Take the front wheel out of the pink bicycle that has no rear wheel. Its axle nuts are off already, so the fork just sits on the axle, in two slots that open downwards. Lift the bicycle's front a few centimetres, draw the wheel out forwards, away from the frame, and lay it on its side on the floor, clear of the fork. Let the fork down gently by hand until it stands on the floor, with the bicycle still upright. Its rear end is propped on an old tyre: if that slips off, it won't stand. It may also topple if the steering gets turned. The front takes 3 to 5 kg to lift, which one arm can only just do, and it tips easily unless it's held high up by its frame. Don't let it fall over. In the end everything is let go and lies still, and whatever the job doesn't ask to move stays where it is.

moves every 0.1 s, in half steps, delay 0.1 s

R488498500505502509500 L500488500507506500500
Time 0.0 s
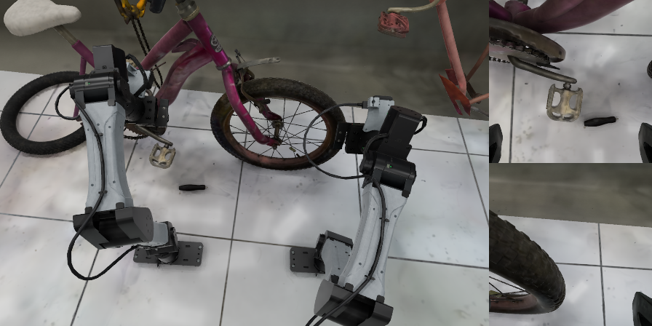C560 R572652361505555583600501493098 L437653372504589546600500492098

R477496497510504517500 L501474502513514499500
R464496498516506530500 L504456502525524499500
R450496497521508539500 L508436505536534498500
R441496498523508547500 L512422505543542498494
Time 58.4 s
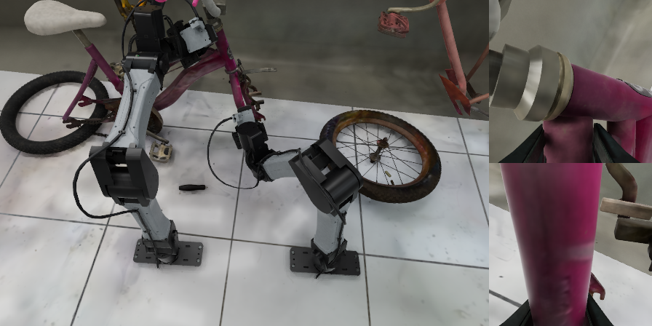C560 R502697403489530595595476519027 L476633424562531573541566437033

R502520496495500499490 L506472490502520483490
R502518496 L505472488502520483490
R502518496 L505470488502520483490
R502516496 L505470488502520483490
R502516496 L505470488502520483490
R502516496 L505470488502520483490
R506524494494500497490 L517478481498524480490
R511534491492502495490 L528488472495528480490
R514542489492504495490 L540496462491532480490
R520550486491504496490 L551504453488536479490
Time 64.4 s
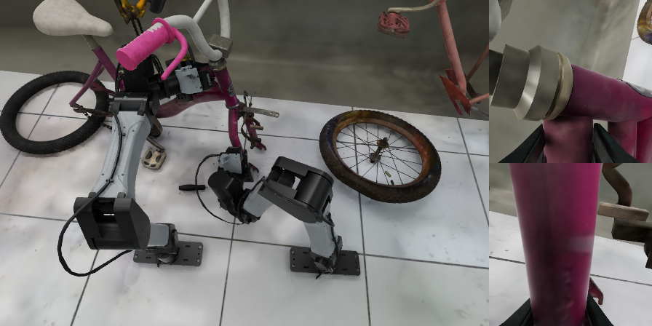C560 R496702374518513598596478486027 L478635394578523558524575438033

R491514454 L508498447490528483490
R491514454500498496490 L508498447490528483490
R493520460497496495490 L512500449490528483490
R498524469495496496490 L515502451490528483490
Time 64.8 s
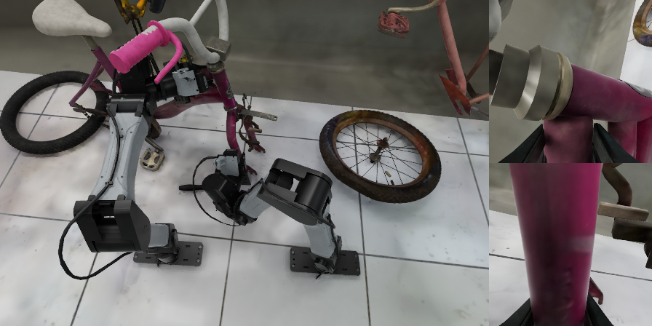C560 R495702373519513597596478484027 L477635392579523557523575438033

R499526475495494496490 L517502455488526484490
R501528478492494495490 L519504457487526482490
R501528478494494494490 L519504457487526482490
R501526478495494496490 L519504457487526482490
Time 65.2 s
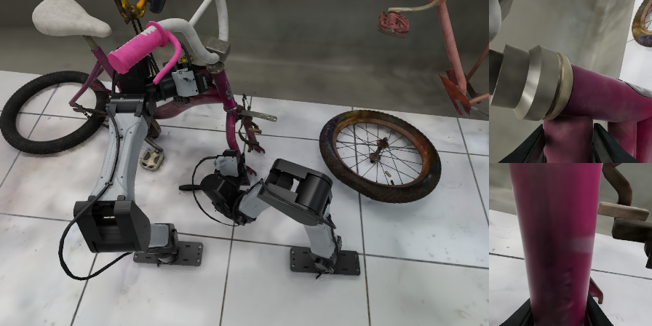C560 R495702372520514597596478484027 L477635392579523556522575438033

R503528477494494494490 L519504457487526482490
R503528477494494494490 L519504457487526482490
R503528477495494496490 L519504457487526482490
R503528477495494496490 L519504457488526484490
R501528478494494494490 L520502458486526485490
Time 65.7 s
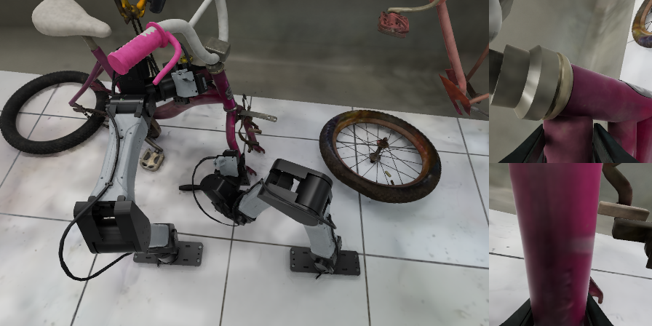C560 R495702372520514597596478483027 L477635392580522556523575438033

R503528477494494494490 L519502461486526485490
R502526480495494496490 L520502463487524487490
R502526480494494494490 L520502463487524487490
R502526480494494494490 L521502464487524487490
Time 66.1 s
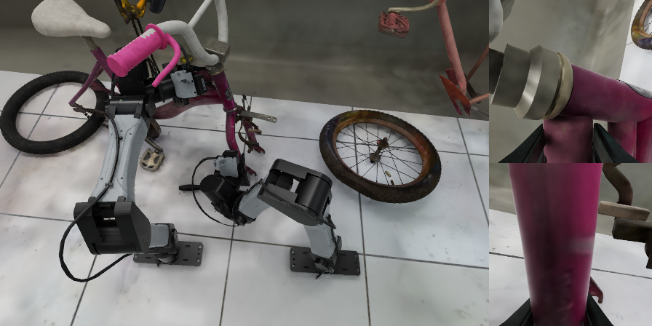C560 R495702372520514597596478483027 L477635391580522555522575438033

R502526480495494496490 L521502464487524487490
R501520486496496498490 L519500477491518489490
R501514490 L517498490494510494490
R500508496499498498490 L516498500496504498490
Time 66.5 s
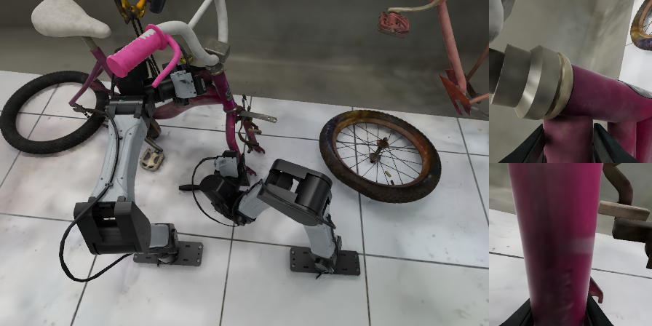C560 R495702372520514597596478483027 L477635391581522555522575438033

R498502501500498500490 L514496512500498500490
R497504499499498498536 L514496512500498500524
R496504498499498498536 L512496512500498500524
R496502498500498500527 L512498509500500500520
R502488496 L513534513485502502500
R504486495 L513570530472502500500
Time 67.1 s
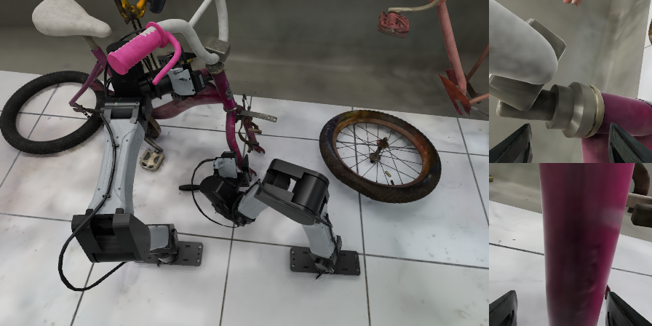C560 R494705372517516597596476487061 L477624388580513559524583450056

R505484497504504502500 L512590540466502501500
R505484497504504502500 L510586536469502502500
R505484497504504502500 L507570528475500501500
R502484483504504502500 L502546520485498502500
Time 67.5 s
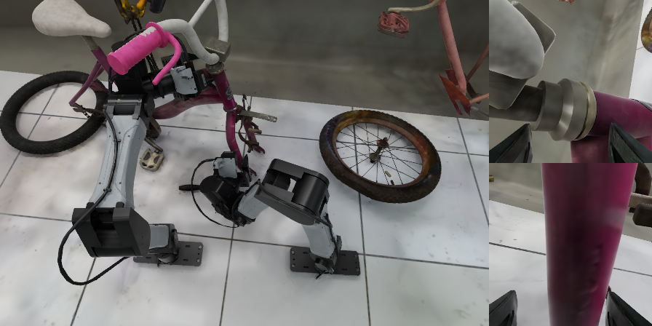C560 R494705372517516597596476487061 L479629391581518556523579442056

R498484469 L500540516488498503500
R494480450505500504500 L500538516489498502500
R491474441505498509500 L500534512491498501500
R498476453505500509500 L502532511491498501500
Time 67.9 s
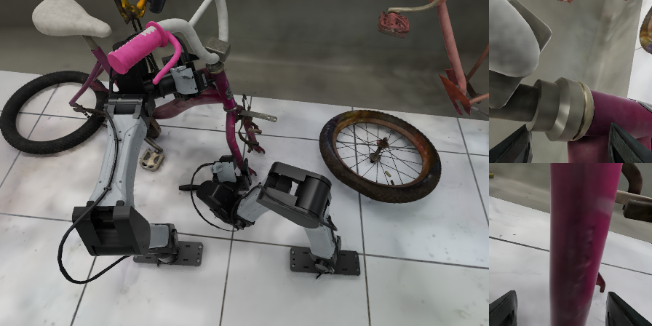C560 R493704367517516597595473488061 L479629391581518556523578442056

R505476462507496512500 L500534512489498502500
R511478468506492510500 L500532512492498502500
R515482466502488503500 L500516507
R512484470501488497500
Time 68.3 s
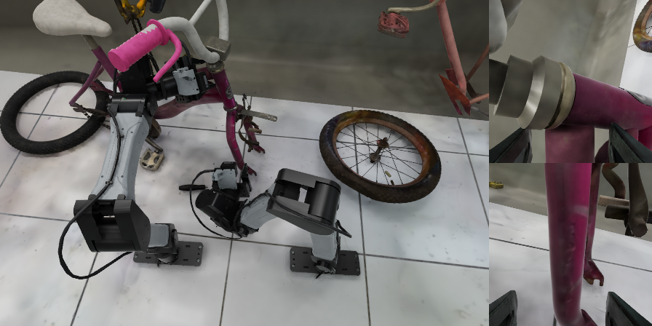C560 R493701361513514598597479490061 L478635393580522556524574437056

R506488475500488496500 L502484496507502500500
R504492479499488494500 L504478491507504500500
R505494481499488494500 L504480491506504499500
R504494479498488497500 L504478491506504499500
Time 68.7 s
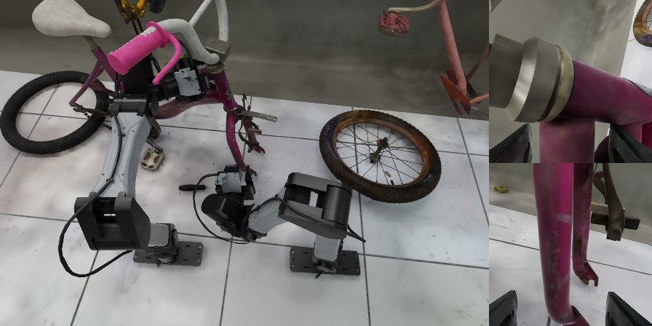C560 R495698358509513599598479494061 L478636394579523557524574437056

R502494480497486495500 L504480491506504499500
R500498484497488495500 L504480491506504499500
R498502489497490495500 L504480491506504499500
R496506493498492497500 L502480492506504499500
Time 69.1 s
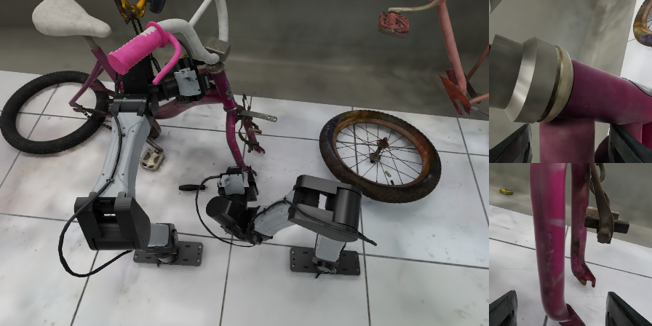C560 R496697356506513599598479497061 L478636394579523557523574437056

R496506493498494497500 L502480492503504498500
R496506493497494495500 L502482492
R496506493497494495500 L502482492
R497504495498494497500 L502486492
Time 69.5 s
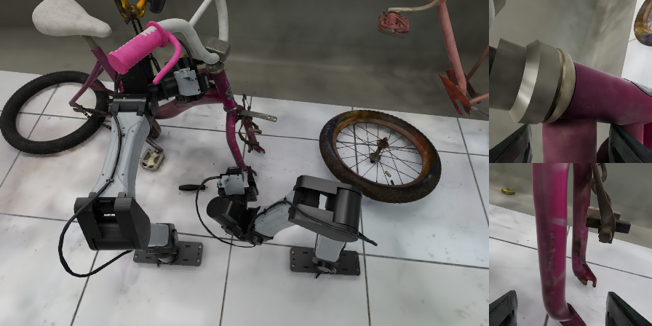C560 R496697356505513599598479498061 L478636394579523557523575438056

R498502497 L502486492
L502486492
L503490494
L505492492
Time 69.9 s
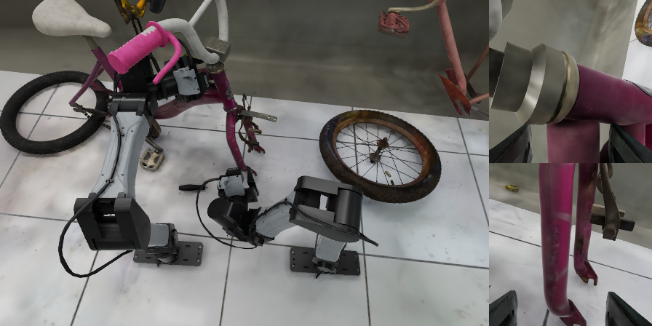C560 R496697355503514599597476500061 L478635394579522557523575438056

L503496494
L504496495
L504496495
L504496495
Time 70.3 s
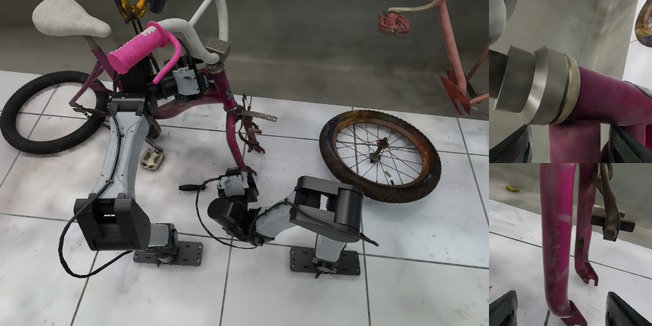C560 R495697355503514599597477501061 L478635393579522557523576439056

L504498495
L492494486
L478490478
L457488467
L435496469
L425504472500494504500
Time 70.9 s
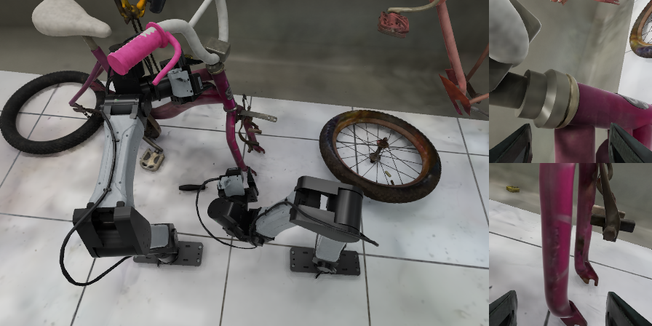C560 R495697355503514599597477501061 L475629386583520553522575437056

L427508478501492506500
L444514491501492506500
L451516496501494506500
L452520498500492507500
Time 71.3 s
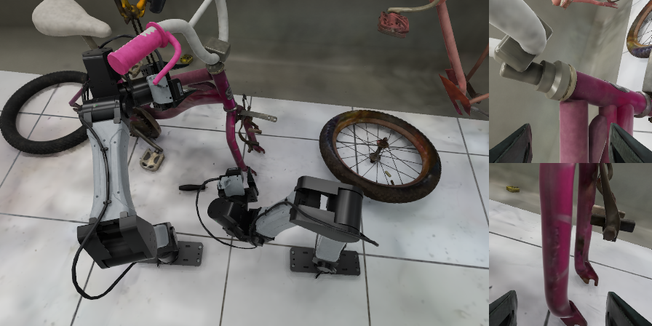C560 R495697355503514599597477501061 L467626380583519553523575438056

L452522501500492507500
L455524503500492507500
L460526507500492507500
L463528512500490507500
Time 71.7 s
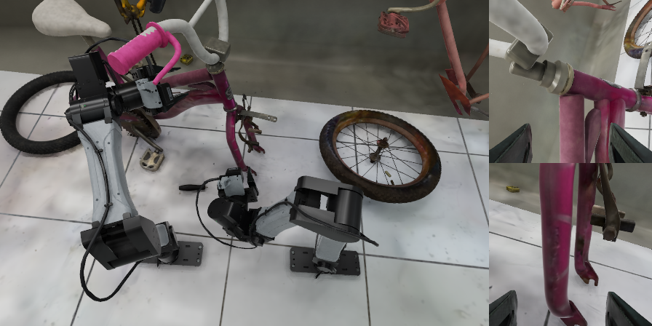C560 R495697355503514599597477501061 L463625376583518552522576439056

L464530514497490506500
L463532512494490506500
L463532512494490506500
L465534519494490506500
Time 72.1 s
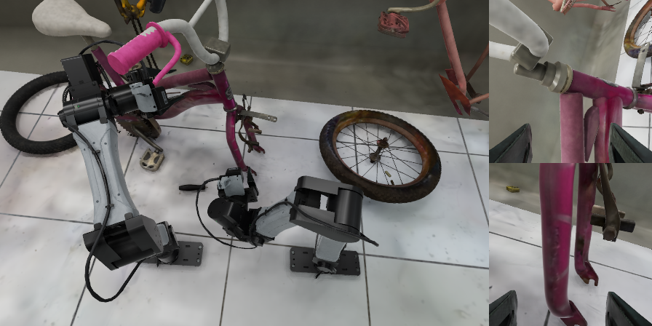C560 R495697355503514599597477501061 L462624373583517553522577440056

L468536524494490506500
L471538526491490505500
L472538528489488504500
L472540528489488504500
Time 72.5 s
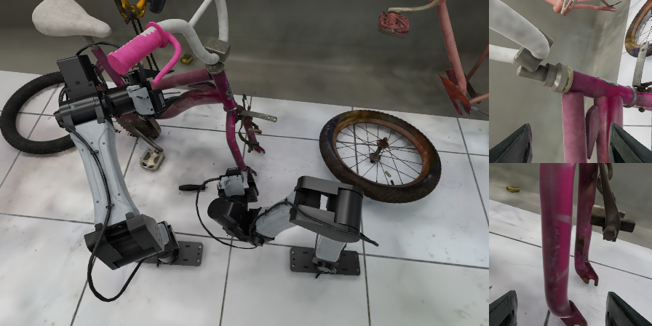C560 R495697355503514599597477501061 L461623372583517553521579442056

L472540528486488504500
L478538525489490504500
L483530519491492505500
L490520511495494503500
